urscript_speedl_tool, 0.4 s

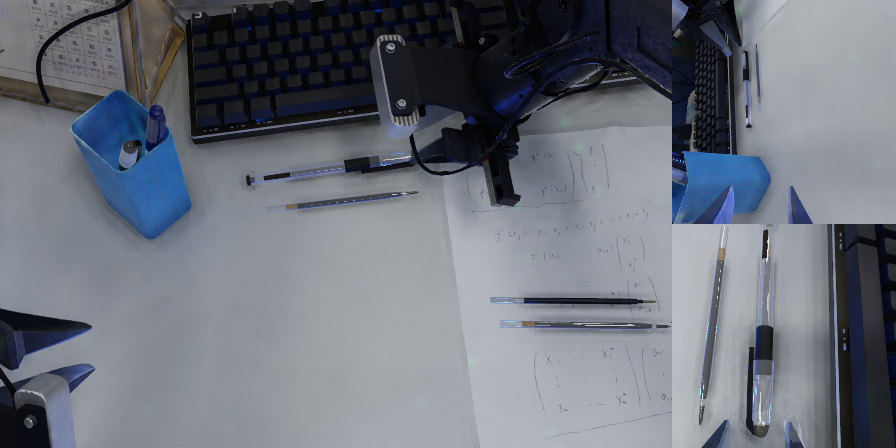R 32 680 493, -62 78 8, -13 -20 97, 26. L -208 602 274, 67 49 56, -4 78 -63, 26. Camera 715, -5 85 52, 100 6 0

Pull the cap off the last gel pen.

speedl(in_tool([-0.009, -0.006, 0.055, 0.00, 0.00, 0.00]), a=5) # right
rq_move(189) # right
speedl(in_tool([0.000, 0.000, 0.000, 0.00, 0.00, 0.00]), a=5) # left
rq_move(180) # left
